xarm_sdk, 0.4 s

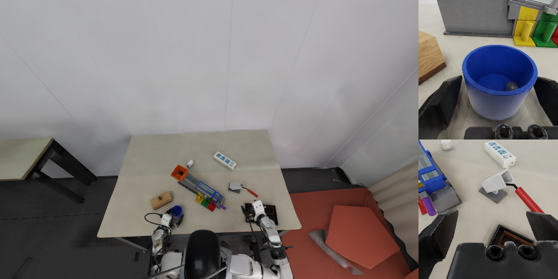R 290 -222 132, 79 38 -47, 43 -90 -1, 81. L 267 197 26, 86 -44 -27, -45 -89 2, 81. Camera -47 -39 1093, 65 4 -76, 3 -100 -3
right.set_servo_cartesian([289.6, -222.4, 132.2, -179.3, -61.8, 24.9])
right.set_gripper_position(837)
left.set_servo_cartesian([266.5, 197.5, 25.6, 175.7, -74.3, -22.5])
left.set_gripper_position(841)

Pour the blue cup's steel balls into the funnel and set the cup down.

right.set_servo_cartesian([289.5, -222.4, 132.0, -179.2, -61.8, 24.8])
right.set_gripper_position(836)
left.set_servo_cartesian([266.9, 197.8, 25.8, 176.6, -74.3, -23.1])
left.set_gripper_position(291)
